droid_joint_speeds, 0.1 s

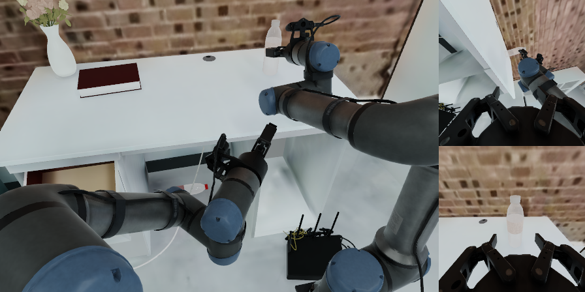R joints -80 -96 -105 1 82 3, 715 -346 134, 94 3 -34, 2 -100 -1, 88. L joints -141 -92 -132 40 106 -77, 306 -166 87, 82 -57 -7, -9 -24 97, 87. Camera -272 73 603, 73 -14 -66, -19 -98 0

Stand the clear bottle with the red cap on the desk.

[0.00, 0.00, 0.00, 0.00, 0.00, 0.00, 0.00, 0.15, -0.61, 0.12, -0.16, 0.30, 0.88, 0.00]
